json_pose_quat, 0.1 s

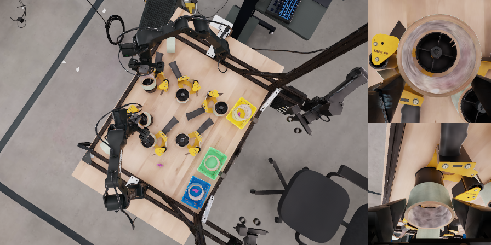R 285 -110 108, -18 43 -89, -91 -42 -2, 79. L 188 143 107, -1 -34 -94, -100 3 0, 79. Camera -53 80 1090, 4 -7 -100, -86 -51 0
{"right": {"position": [0.285, -0.110, 0.108], "rotation": [0.135, -0.820, 0.521, 0.195], "gripper": 0.079}, "left": {"position": [0.188, 0.143, 0.107], "rotation": [0.126, 0.685, -0.707, 0.119], "gripper": 0.079}}

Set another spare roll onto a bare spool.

{"right": {"position": [0.285, -0.110, 0.102], "rotation": [0.137, -0.819, 0.521, 0.195], "gripper": 0.038}, "left": {"position": [0.188, 0.144, 0.101], "rotation": [0.126, 0.685, -0.708, 0.119], "gripper": 0.039}}
